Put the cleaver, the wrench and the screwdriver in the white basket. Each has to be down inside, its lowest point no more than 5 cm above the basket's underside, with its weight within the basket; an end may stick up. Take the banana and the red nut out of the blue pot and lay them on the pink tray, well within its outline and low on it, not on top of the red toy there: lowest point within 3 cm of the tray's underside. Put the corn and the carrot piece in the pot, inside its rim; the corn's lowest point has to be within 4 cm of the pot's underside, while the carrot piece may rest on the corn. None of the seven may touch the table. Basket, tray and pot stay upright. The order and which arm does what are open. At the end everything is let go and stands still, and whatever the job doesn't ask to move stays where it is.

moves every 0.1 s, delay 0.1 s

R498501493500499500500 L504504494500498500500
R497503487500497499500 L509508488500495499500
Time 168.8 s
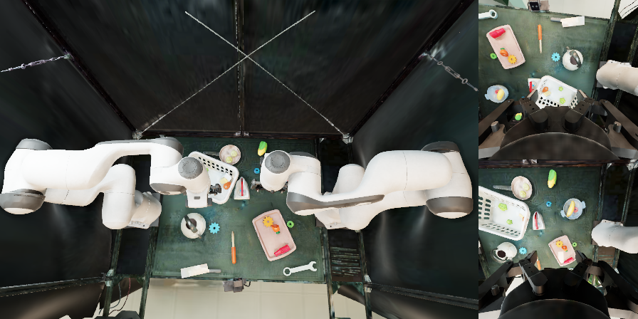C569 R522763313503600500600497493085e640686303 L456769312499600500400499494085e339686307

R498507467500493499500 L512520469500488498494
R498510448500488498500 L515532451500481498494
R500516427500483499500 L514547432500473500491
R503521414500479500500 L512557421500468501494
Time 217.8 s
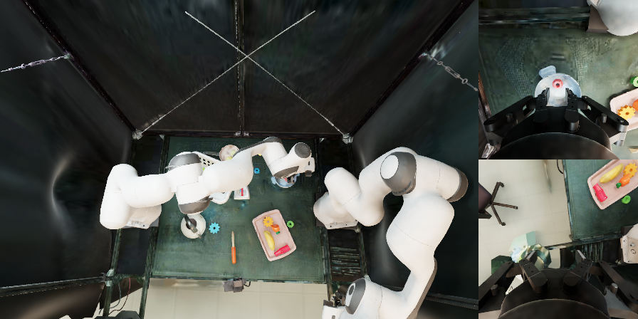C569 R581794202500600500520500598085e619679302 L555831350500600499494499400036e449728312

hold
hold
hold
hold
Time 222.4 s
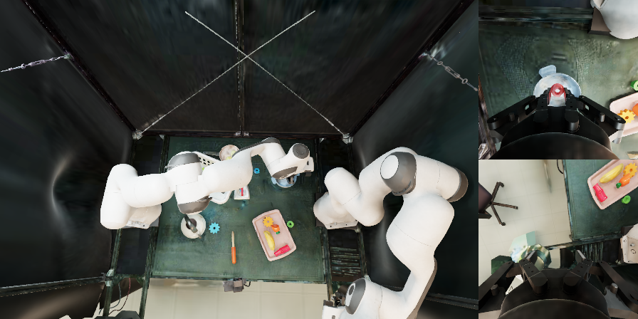C569 R581794202500600500520500598085e619679302 L555828348502600500493500400028e448725310

L485487423500532503490
L482499410500535503490
L481505407500538502490
L480506410501541501490
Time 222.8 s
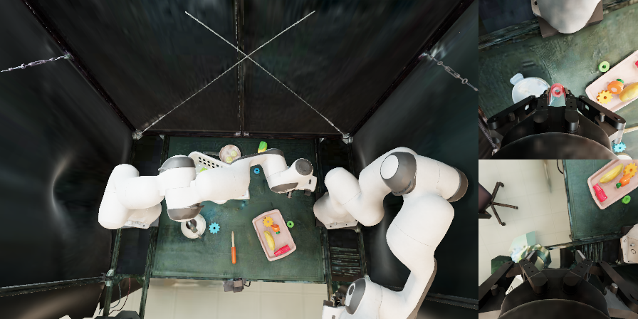C569 R581794202500600500520500598085e619679302 L553825326500600499465499406028e444718304

L480505413501543500490
L481504416501540500490
L483504417501536500490
L486508423501536499490
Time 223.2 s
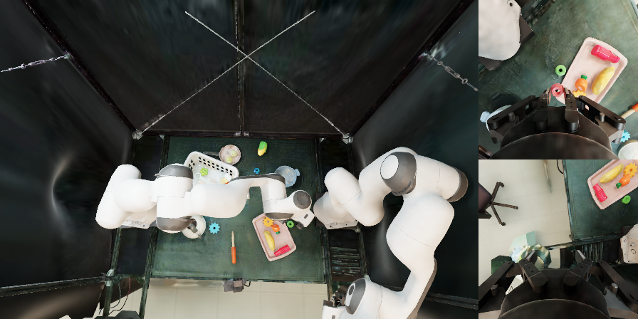C569 R581794202500600500520500598085e619679302 L548827292499600499428499431028e440714294

L488513428501537499490
L493526454501530500490
L497537479501521500490
L502539501501512500490
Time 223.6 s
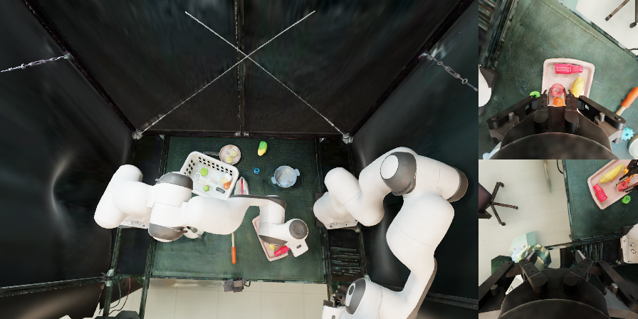C569 R581794202500600500520500598085e619679302 L543831270499600499410499457028e439714289

L505539512501506500490
L504528513501503500490
L503518510
L504509508
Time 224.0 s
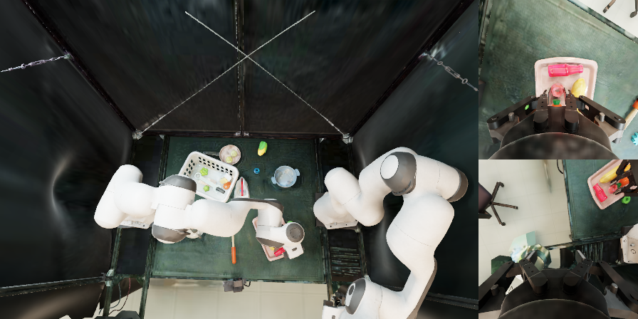C569 R581794202500600500520500598085e619679302 L542839272499600500408499461028e441717288

L505505506
L505504506
L505504506
L505505506
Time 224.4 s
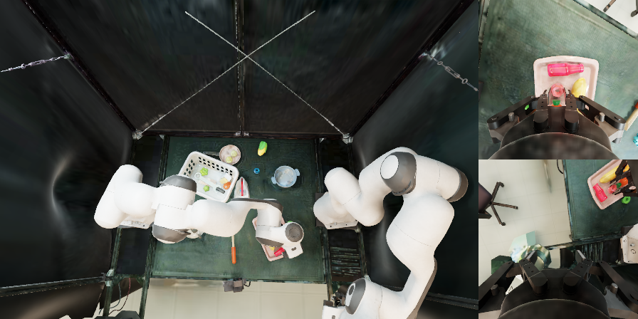C569 R581794202500600500520500598085e619679302 L542839272499600500408499461028e441717288

L505505506
L505504504
L504504502
L504503500
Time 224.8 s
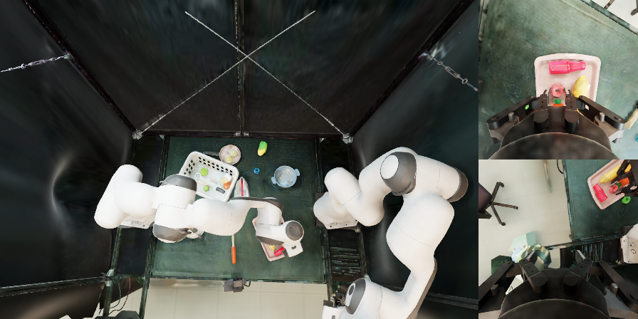C569 R581794202500600500520500598085e619679302 L542840274499600500408499462028e441717289

L504502499
L504501498
L503500498
hold
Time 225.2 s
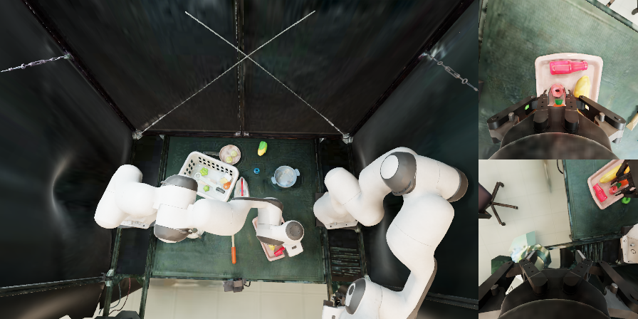C569 R581794202500600500520500598085e619679302 L543840274500600500408500462028e442718289

hold
hold
hold
hold
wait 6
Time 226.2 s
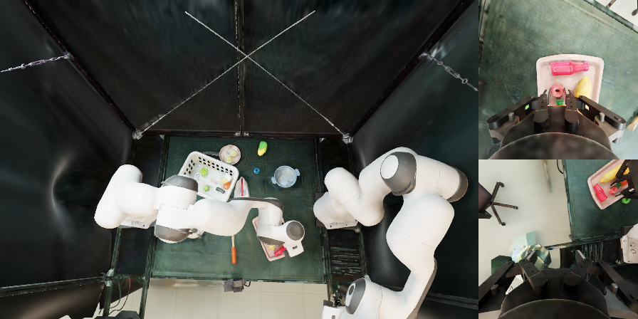C569 R581794202500600500520500598085e619679302 L543840273500600500408500462028e442718289

hold
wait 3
L500499501500500500514
L500499501500500500514
L500499500500500500514
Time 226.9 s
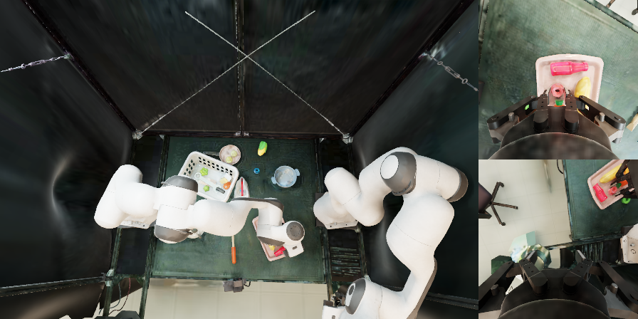C569 R581794202500600500520500598085e619679302 L543840273499600500408499462032e442718288

L499499500500500500508
L497492500
L495484501
L484467498500504500500
